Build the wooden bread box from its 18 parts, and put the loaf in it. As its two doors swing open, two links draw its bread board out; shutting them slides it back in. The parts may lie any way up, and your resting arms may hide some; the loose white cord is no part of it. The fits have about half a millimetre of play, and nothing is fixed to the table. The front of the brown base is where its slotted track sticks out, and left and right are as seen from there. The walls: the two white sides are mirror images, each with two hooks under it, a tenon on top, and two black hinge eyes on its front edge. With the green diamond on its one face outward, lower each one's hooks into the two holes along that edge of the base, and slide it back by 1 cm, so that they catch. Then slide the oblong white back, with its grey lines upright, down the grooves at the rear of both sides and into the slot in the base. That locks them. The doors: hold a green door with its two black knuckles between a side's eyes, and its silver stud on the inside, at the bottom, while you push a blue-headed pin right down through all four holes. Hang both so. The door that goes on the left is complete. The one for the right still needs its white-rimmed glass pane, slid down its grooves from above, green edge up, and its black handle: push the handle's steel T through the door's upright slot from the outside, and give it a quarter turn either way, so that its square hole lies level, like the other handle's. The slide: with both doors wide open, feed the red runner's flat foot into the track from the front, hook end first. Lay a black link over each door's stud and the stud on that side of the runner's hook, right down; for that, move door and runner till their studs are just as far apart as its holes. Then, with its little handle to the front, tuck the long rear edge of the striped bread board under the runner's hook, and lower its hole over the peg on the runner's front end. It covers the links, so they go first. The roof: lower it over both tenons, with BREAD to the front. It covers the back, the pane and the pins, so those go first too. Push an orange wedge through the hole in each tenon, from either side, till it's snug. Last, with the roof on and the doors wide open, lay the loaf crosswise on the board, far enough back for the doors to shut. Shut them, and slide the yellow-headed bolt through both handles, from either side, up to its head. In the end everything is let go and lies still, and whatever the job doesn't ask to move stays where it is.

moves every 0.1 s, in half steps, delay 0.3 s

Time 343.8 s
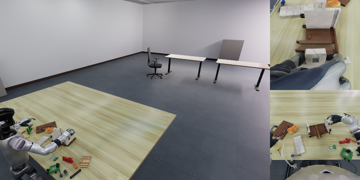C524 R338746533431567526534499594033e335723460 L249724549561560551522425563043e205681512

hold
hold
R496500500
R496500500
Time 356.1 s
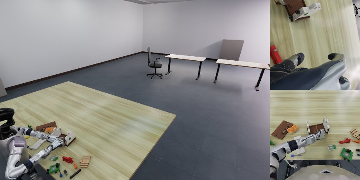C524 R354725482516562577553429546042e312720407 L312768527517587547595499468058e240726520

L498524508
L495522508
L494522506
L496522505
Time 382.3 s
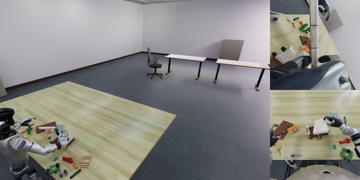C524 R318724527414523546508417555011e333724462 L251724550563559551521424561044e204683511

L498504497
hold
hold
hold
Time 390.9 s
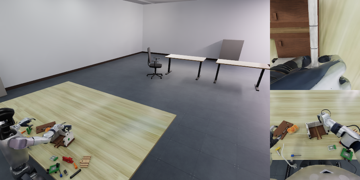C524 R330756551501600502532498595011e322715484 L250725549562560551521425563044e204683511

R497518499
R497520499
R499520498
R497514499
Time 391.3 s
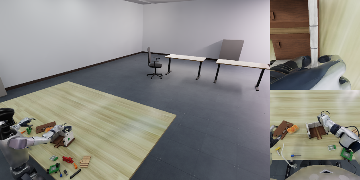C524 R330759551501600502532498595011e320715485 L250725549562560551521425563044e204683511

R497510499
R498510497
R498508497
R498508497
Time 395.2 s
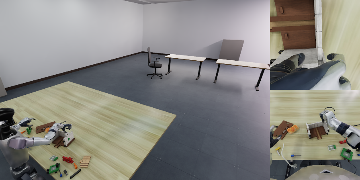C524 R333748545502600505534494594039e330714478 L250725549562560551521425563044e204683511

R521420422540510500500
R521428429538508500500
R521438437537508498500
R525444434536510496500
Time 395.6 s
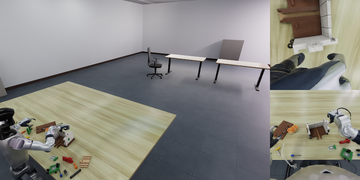C524 R338735528503597525540476588040e339715460 L250725549562560551521425563044e204683511

R527450431536510496500
R528452432536510496500
R527460431537508498500
R527464431538508497500
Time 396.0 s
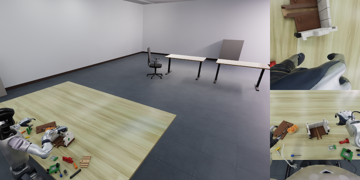C524 R342729516505591540545462581040e341715444 L250725549562560551521425563044e204683511

R526466433535508495500
R527466435536508493500
R527472435535508492500e436500411
R527478438533506493500e430504421
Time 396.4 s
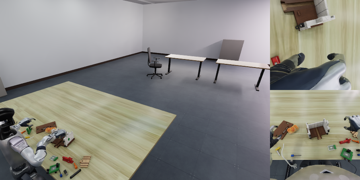C524 R347727502507584554550450570040e335715426 L250725549562560551521425563044e204683511

R520474461525504491500
R519482467518504491500
R516490469515504493500
R516502461511504495500
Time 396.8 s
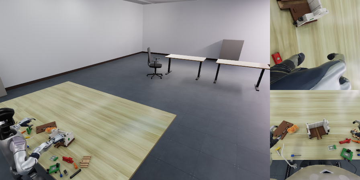C524 R351726492510573568553439558040e326715413 L250725549562560551521425563044e204683511

R513500468510504496500
R512500474508504497500
R509500477505502497500
R509504477503502498500
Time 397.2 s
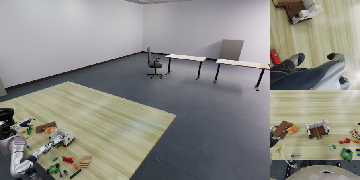C524 R353725487513567573553433552040e321714409 L250725549562560551521425563044e204683511

R507504477503502498500
R507504477504504500500
R506504480
R505502485
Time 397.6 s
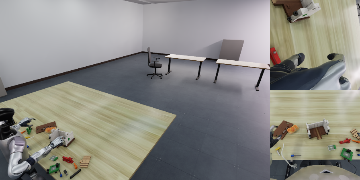C524 R354725485514564576553430549040e318714407 L250725549562560551521425563044e204683511

R504502491e491502496
R502502492e491502496
R502504492
R502502492
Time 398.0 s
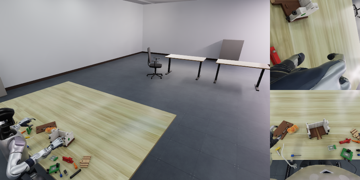C524 R354725483515561578553429546040e317714406 L250725549562560551521425563044e204683511

R501502494
hold
hold
hold
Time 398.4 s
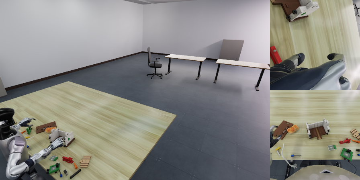C524 R355725482515562577554429546040e316714406 L250725549562560551521425563044e204683511

hold
L510524486492508510476
L520550475486518519476
L520546475487516518489
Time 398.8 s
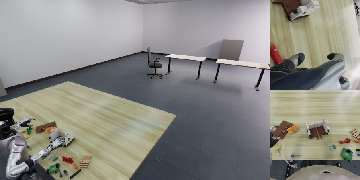C524 R355725482516562577553429546040e316714406 L250725549562560551521425563044e204683511

L518548472487518520500
L518556465485520524500
L517546468487518518500
L516548466489518519500
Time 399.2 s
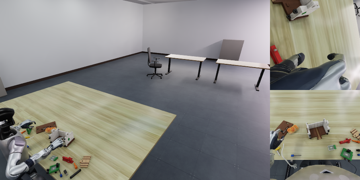C524 R355725482516562577553429546040e316714406 L252732546559570541533433566021e204686512

L514556463487520525500
L512548466488516522500
L508550464489516524500
L506558458489516528500
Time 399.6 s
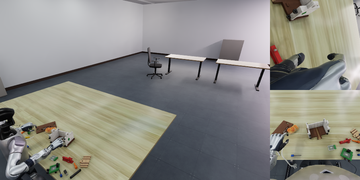C524 R355725482516562577553429546040e316714406 L255740541555578529546442567021e203689513

L509548461491516523500
L501550461493512526500
L498556456491512530500
L501546461492510524500
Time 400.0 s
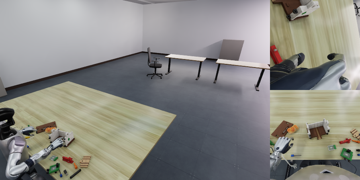C524 R355725482516562577553429546040e316714406 L257751534543588517562457566021e204695514

L493544464493504530500
L487548461494498535500
L492536469496498524500
L482528476499490524500
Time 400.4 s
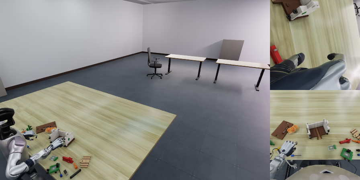C524 R355725482516562577553429546040e316714406 L256759528530595511570470564021e204700514

L475526476496484527500
L482520476497486521500e503536486
L476512482497484518500e499530484
L479506485497480514500
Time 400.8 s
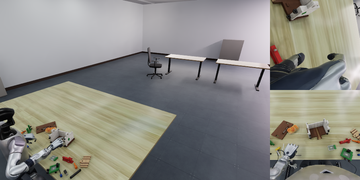C524 R355725482516562577553429546040e316714406 L254767523512599509571485568021e206708513

L481502489499480513500
L488500489498486508500
L487500487497488507500
L490500488496488505500
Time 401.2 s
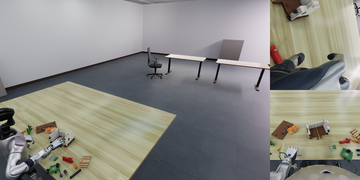C524 R355725482516562577553429546040e316714406 L249769520500600508564494576021e207714512

L489500486496488505500e495516482
L489500486496486505500e494516480
L492496491499488503500
L495494496501490502500
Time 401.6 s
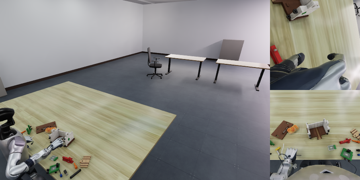C524 R355725482516562577553429546040e316714406 L246770518493600505558499581021e207717510

L497496495500494500500
L502496496
L505498497
L504498495
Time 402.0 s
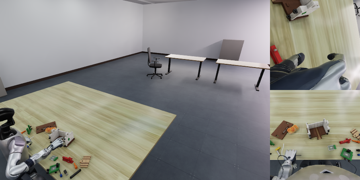C524 R355725482516562577553429546040e316714406 L245770517490599504553501585021e207718508

L504498495
L504498495
L503500493
L502500496
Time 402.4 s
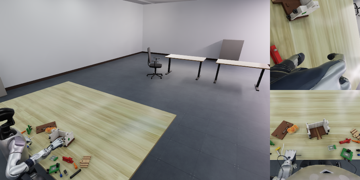C524 R355725482516562577553429546040e316714406 L245770518491599505553500585021e206719507

hold
hold
hold
hold
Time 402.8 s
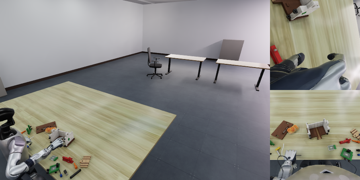C524 R355725482516562577553429546040e316714406 L245770517491600505553501585021e206719507

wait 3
L500512500
L500522500
L499528503
L500526504
L500518504
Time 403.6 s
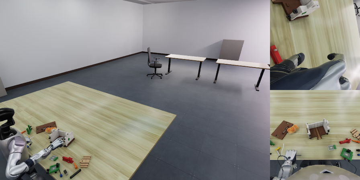C524 R355725482516562577553429546040e316714406 L245771517492600504553501585021e206719506

L502516503e492506477
L499516503e491506475
L504514507
L506512513504504500500
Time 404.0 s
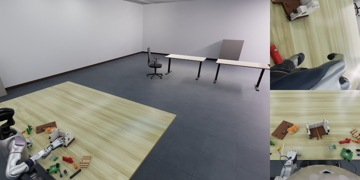C524 R355725482516562577553429546040e316714406 L245775517492600504553501585021e206720504

L504510507
L499506503
L498504501
L498504501
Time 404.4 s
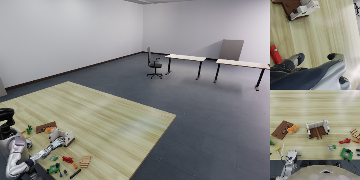C524 R355725482516562577553429546040e316714406 L245777517492600504553501585021e205721501

L498504501
L498504501
L498504501
L498504501
L498504501
L498504501
L498504501
L498504501
L498504501
L498508501500500500489
L498512501501500502489
L500508504503500501487
L500500500500500500493
L500500500
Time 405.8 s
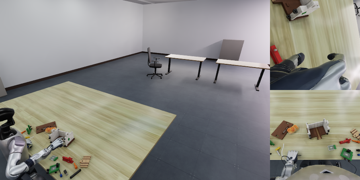C524 R355725482516562577553429546041e316714406 L245778517492600503554501584012e205721501

L497498495
hold
hold
hold
